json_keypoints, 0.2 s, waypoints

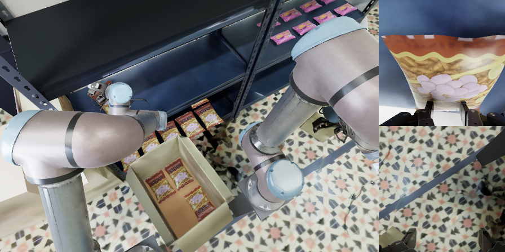R 76 -660 595, 1 -1 -100, 55 83 0, 87. L 746 114 607, 68 18 -71, -26 97 0, 40. Camera 9 74 1481, 39 -22 -89, -49 -87 0
{"right": {"points": [74.9, -658.5, 715.0, 46.8, -704.5, 595.1, 105.9, -615.0, 595.0]}, "left": {"points": [663.5, 92.3, 691.7, 737.9, 143.2, 607.1, 753.4, 85.4, 607.1]}}

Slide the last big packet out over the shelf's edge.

{"right": {"points": [75.9, -658.4, 715.7, 47.6, -703.7, 595.6, 106.8, -614.4, 595.8]}, "left": {"points": [664.5, 94.4, 688.3, 738.7, 145.4, 603.4, 754.3, 87.1, 603.4]}}
